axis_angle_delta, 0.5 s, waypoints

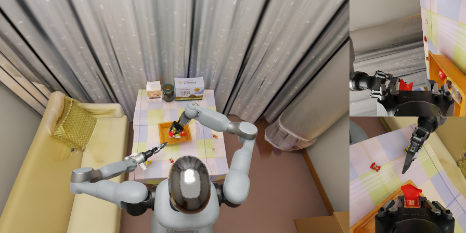R 489 52 194, -9 50 -86, 56 74 37, 31. L 418 95 164, 50 -87 -5, 18 16 -97, 63. Camera -125 44 1415, 53 -2 -85, -5 -100 -1

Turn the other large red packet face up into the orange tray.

right position: 5.7 4.0 -6.7; rotation: -0.42 -0.64 0.64 35.6; gripper: 1.3
left position: -3.9 -1.7 -3.9; rotation: 0.85 0.50 0.16 35.4; gripper: 4.3
